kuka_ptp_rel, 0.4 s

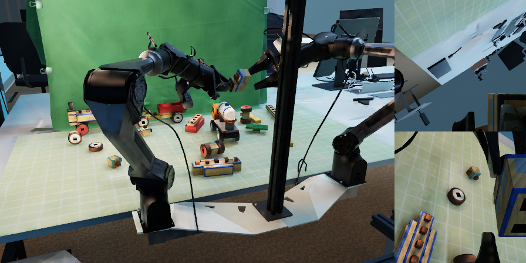R joints 28 51 -48 58 50 -107, 153 -54 302, 26 87 -42, 83 3 56, 52. L joints -34 52 -47 -53 42 -81, 161 47 287, 30 -85 -42, 83 1 56, 17. Camera -689 424 499, 88 -31 -36, -33 -94 0

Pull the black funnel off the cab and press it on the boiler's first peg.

R: PTP_REL {A1 0.68, A2 -0.24, A3 -0.04, A4 -0.85, A5 -0.69, A6 1.05}
L: GRIP(2.4)
